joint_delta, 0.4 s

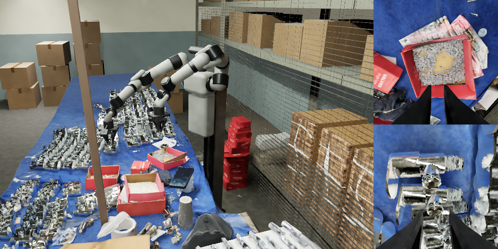R joints -65 14 -62 -51 16 65 -53, 591 -179 54, -1 0 -100, 72 -70 -1, 29. L joints -113 32 -111 -96 45 25 -50, 444 111 176, 1 0 -100, -99 16 -1, 14. Torso joints 708. Base. Camera 1421 1448 808, -62 -71 -34, -75 66 0

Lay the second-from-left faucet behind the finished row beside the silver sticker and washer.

R512492505513492492505499 L500500500500500500500501 B500500500
